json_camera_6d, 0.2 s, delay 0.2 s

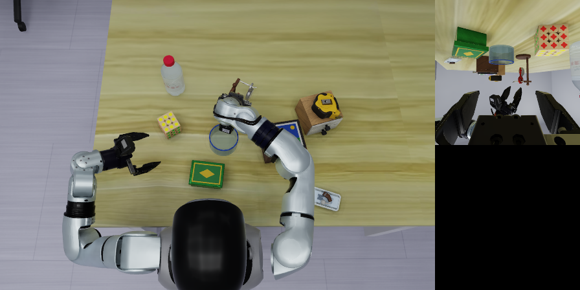R 51 -118 934, 14 -25 96, 95 31 -6, 51. L -175 12 894, 81 -21 54, -43 -85 31, 79. Camera 975, 2 -35 -94
{"right": {"position": [0.051, -0.118, 0.934], "rotation": [0.287, -0.917, -0.277, 0.947, 0.315, -0.059], "gripper": 0.051}, "left": {"position": [-0.175, 0.012, 0.894], "rotation": [-0.396, 0.485, 0.779, -0.429, -0.848, 0.310], "gripper": 0.079}}

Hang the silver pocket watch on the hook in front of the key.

{"right": {"position": [0.043, -0.117, 0.902], "rotation": [0.610, -0.793, -0.008, 0.760, 0.582, 0.288], "gripper": 0.052}, "left": {"position": [-0.174, 0.012, 0.893], "rotation": [-0.396, 0.485, 0.780, -0.430, -0.848, 0.309], "gripper": 0.080}}
